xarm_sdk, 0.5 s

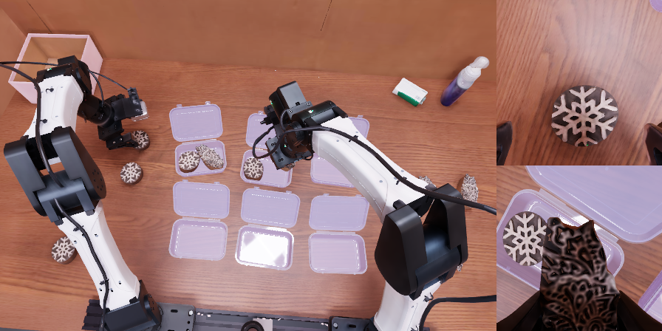R 388 -25 116, 21 14 -97, 49 -87 -2, 43. L 451 382 73, 17 -32 -93, -93 -35 -4, 86. Camera 44 42 803, 41 2 -91, 8 -100 1
right.set_servo_cartesian([387.6, -24.8, 115.9, -178.9, -14.5, 28.8])
right.set_gripper_position(399)
left.set_servo_cartesian([451.4, 382.4, 73.1, -177.3, -21.2, -70.2])
left.set_gripper_position(800)

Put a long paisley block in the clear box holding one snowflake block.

right.set_servo_cartesian([383.3, -22.3, 98.8, -180.6, -14.6, 29.0])
right.set_gripper_position(0)
left.set_servo_cartesian([450.4, 380.5, 73.2, -177.9, -21.9, -69.0])
left.set_gripper_position(799)
